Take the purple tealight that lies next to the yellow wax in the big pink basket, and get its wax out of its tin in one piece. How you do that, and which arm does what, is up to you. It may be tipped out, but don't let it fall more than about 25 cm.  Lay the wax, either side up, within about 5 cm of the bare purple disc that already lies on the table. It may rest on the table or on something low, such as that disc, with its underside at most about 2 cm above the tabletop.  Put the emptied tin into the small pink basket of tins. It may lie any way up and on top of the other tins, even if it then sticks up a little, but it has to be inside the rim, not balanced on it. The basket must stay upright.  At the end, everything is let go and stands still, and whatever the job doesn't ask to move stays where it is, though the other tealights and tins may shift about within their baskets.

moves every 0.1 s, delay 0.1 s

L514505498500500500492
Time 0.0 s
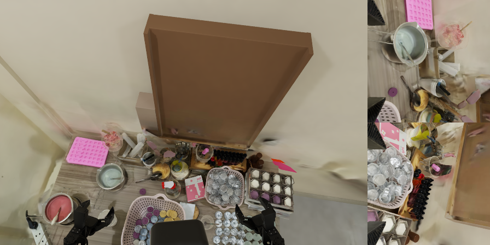C563 R573789302476554581596501528108e568749168 L412795301522560577596499473108e421755172

L527510496500500500492
L548517491499501499479e497476486
L560521489498501500482e487472487
L569524485497503499474
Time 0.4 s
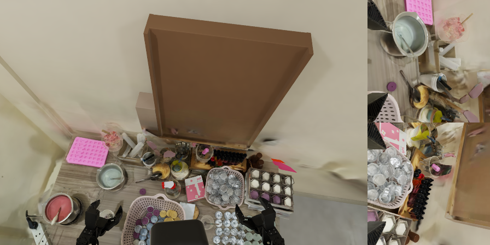C563 R573789302476554581596501528108e568749168 L423800300519560578597502475095e422751169

L569523486498503498481
L569525486498502498475e481502508
L567527487497502498482e481513514
L564532488497503498478
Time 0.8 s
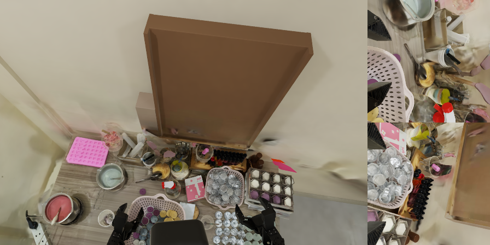C563 R573789302476554581596501528108e568749168 L448809296519562576596502474067e417748169

L559536491498501499485
L540537494497500499489
L524534497497500499495
L508525501e499513510
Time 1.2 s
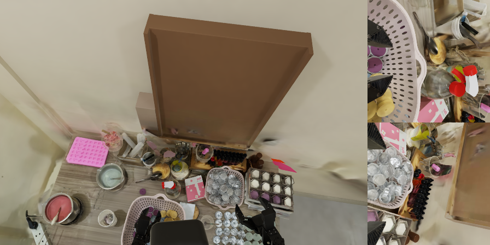C563 R573789302476554581596501528108e568749168 L466824294521565573596500473048e418757174

L505517500499499500500e494509509
L502508501
L502502500
hold
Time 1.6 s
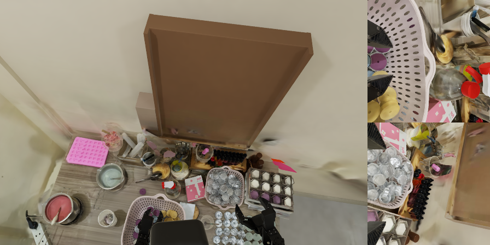C563 R573789302476554581596501528108e568749168 L468829294519566573597500474047e417760177

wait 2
L500506500
L500512500
L500519499
L500521499e494505507
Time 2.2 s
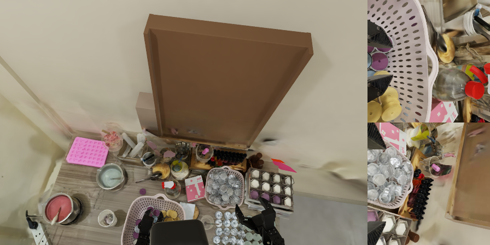C563 R573789302476554581596501528108e568749168 L468832294520566573597500474047e417761178

L500518499e493505508
L499513500
L500508500
L500505500
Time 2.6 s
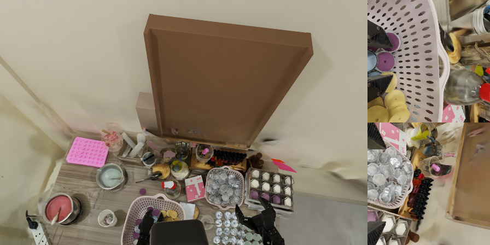C563 R573789302476554581596501528108e568749168 L468838294519566573597500474047e416763180

L501502500500501500486
L501500500501501500486
L500500500501500500489
L500501499500500500495
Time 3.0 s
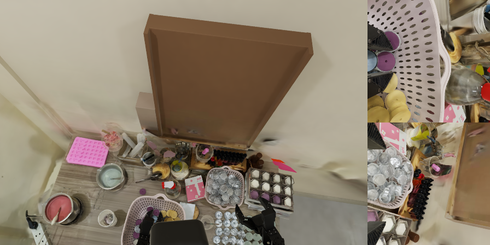C563 R573789302476554581596501528108e568749168 L468839294520565573596500474038e415763180

L500501499499500500495e496501503
L500501499499500500495e496501503
L500500500500501500505
hold
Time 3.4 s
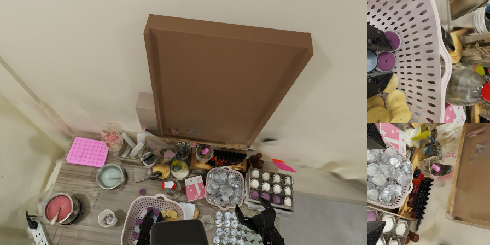C563 R573789302476554581596501528108e568749168 L468839294520566573596500474038e414763181

hold
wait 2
L499485501504503501500
L498469501507506502500
L497448502512512505500
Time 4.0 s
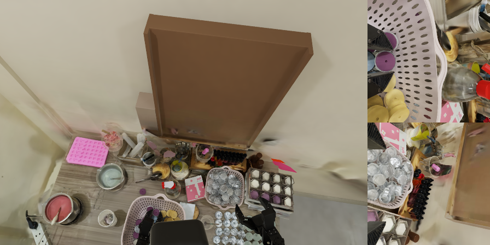C563 R573789302476554581596501528108e568749168 L468835294522563574595502470038e410761181

L496434504515516507500
L494444510514520515500
L492461515512523522500
L492473521510524526500
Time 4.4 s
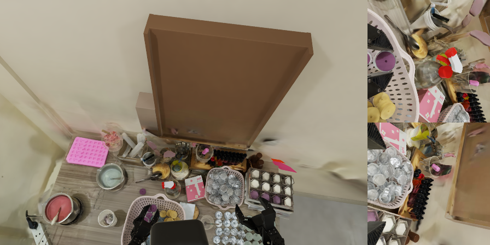C563 R573789302476554581596501528108e568749168 L466814296531554578583524450038e394752186

L492479524510523527500
L494484524509522527500e471505558
L495488524508522528500e476504564
L496491523508520526500
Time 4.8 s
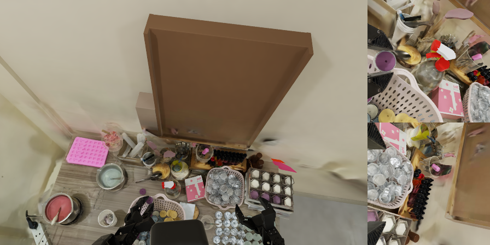C563 R573789302476554581596501528108e568749168 L462808305534560572545557431038e379752207

L496493522508519525500
L495497521506519525500
L494498521506519526500
L493499523507520527500
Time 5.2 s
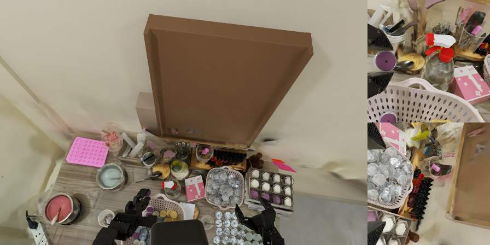C563 R573789302476554581596501528108e568749168 L459806313530567568500571430038e373751229

L494501523507521528500
L492501525507521529500e499495520
L492502525507521529500e500496517
L492503526508521528500
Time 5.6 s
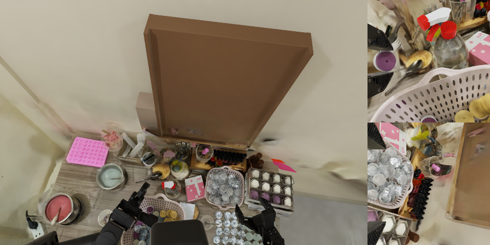C563 R573789302476554581596501528108e568749168 L457807320522573564450565443038e371749239

L493504525507522528500
L495509523506523528500
L497511522505524527500
L500517519503524526500
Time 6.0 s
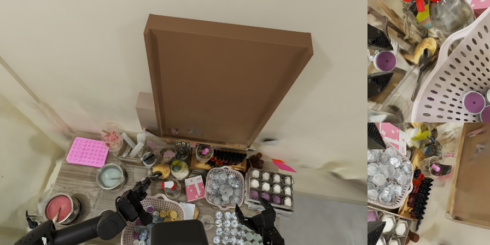C563 R573789302476554581596501528108e568749168 L454811328513576564413539470038e372747247

L502520519503525525500
L503517515502521520500
L502513512502516516500
L502508509501510510500
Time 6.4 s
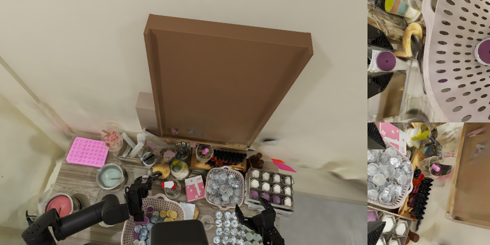C563 R573789302476554581596501528108e568749168 L454819333507578562400508502038e375749256

L502506505500506506500
L502502503501503503500
L502501502
hold
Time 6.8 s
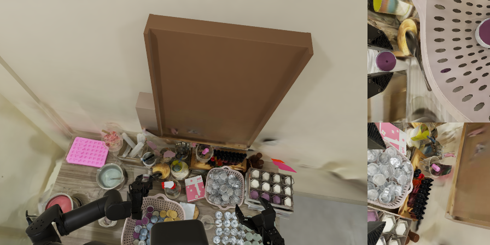C563 R573789302476554581596501528108e568749168 L455821335506579561400499510038e377750259

hold
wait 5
L500500499504500499500
L500501499509500498500
L500506494511500498500
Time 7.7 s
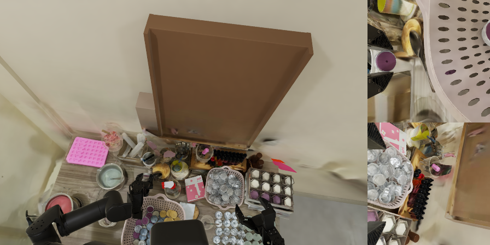C563 R573789302476554581596501528108e568749168 L455820337506575566401500510038e377751258

L500508492512500498500
L500508491513500498500
L499509491513500498500
L498510492510500499500
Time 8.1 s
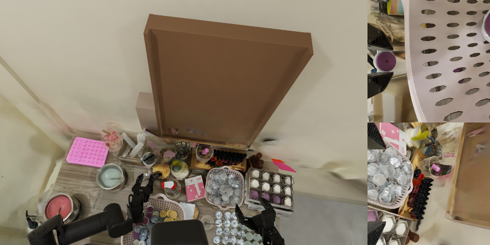C563 R573789302476554581596501528108e568749168 L455821336508559581401500510038e377754251

L499509493507500499500
L500505496
L500504496
hold
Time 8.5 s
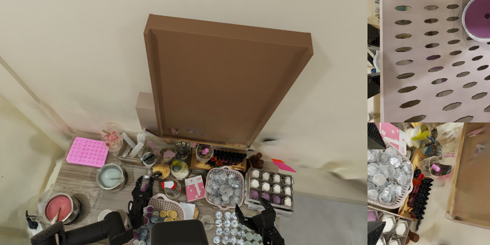C563 R573789302476554581596501528108e568749168 L455823335509551586401500510038e377756248

hold
hold
hold
hold
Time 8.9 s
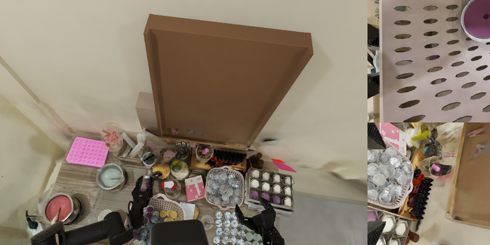C563 R573789302476554581596501528108e568749168 L455823335509551586401500510038e377755247

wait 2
L497487492495497494500
L494474485491494488500
L492458476488490480500
L493451467484487475500
L505460459481487474500
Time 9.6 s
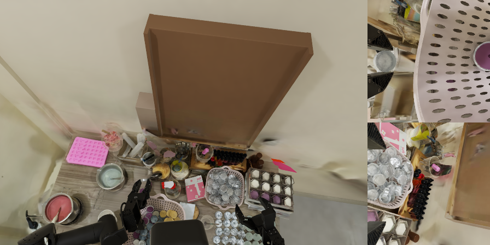C563 R573789302476554581596501528108e568749168 L453812326512561578403524497038e371747244

L517472455480488474500
L529487451478489474500
L536495451477489474500
L547501459476490475500
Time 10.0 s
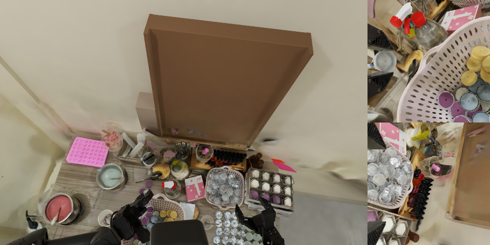C563 R573789302476554581596501528108e568749168 L462802308526575561422554468038e368740240

L555503467475490475500
L563501485476490476500e536562500
L568500497476491477500e548567501
L568500512478491478500
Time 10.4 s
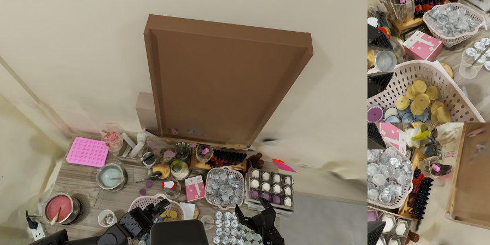C563 R573789302476554581596501528108e568749168 L486804297547580538449560438038e378758241

L567500519479491480500
L566500526480492482500
L566501527480492483500
L564506529480490485500
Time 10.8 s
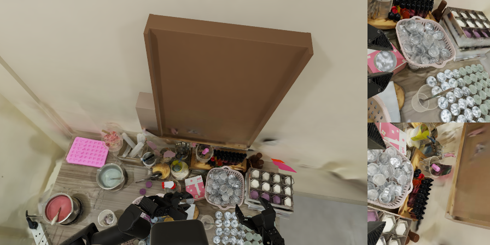C563 R573789302476554581596501528108e568749168 L514805303567572520474547416038e402778247

L565510526478490487500
L560523520477487492500
L555533517477483497500
L540536506480486503500
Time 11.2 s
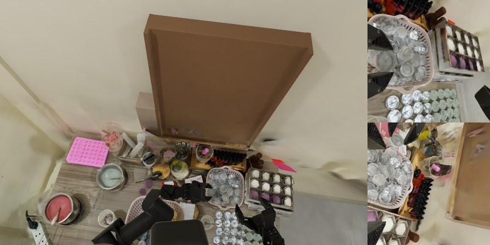C563 R573789302476554581596501528108e568749168 L539812313575565511497521402038e429786252

L526533500485489506500
L514523501492492505500e518495513
L509515499495496503500e506495515
L502508503498498503500
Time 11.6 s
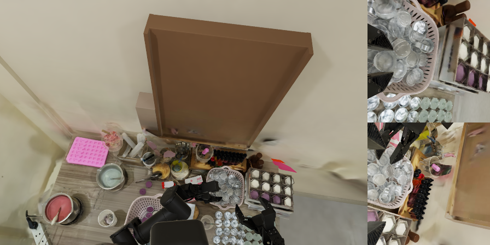C563 R573789302476554581596501528108e568749168 L549823313571570509511502401038e444786254

L502505502
L502501501
Le498498506
Le498498506
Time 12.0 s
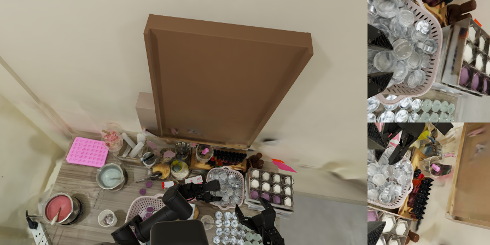C563 R573789302476554581596501528108e568749168 L550825314569572509512500401038e445785256

L498500502
L499501501
hold
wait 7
L500500501499500500514
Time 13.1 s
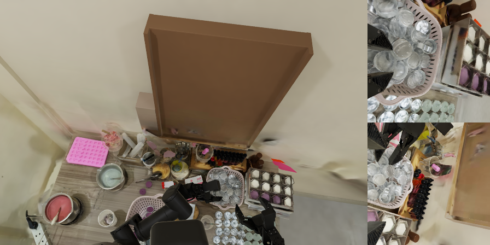C563 R573789302476554581596501528108e568749168 L550825314569572509512501401038e444785257

L500500501499500500509
L500499501500500500506
hold
hold
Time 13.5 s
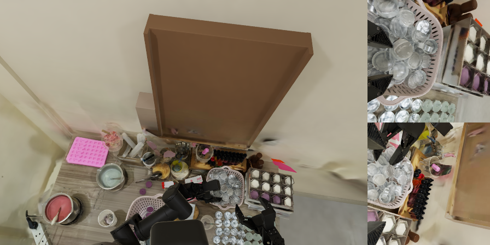C563 R573789302476554581596501528108e568749168 L549825314569572508512500401047e444785257

hold
L498492500
L496487500
L492474500
L488464499e489493520
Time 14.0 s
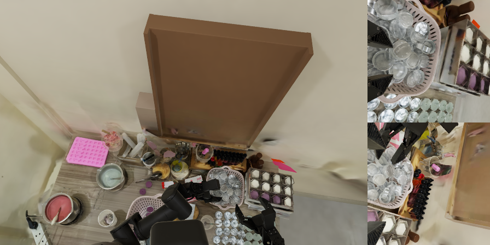C563 R573789302476554581596501528108e568749168 L548821314569572508512499401047e443784259

L487457501e488491524
L486457502
L490468500
L494479501
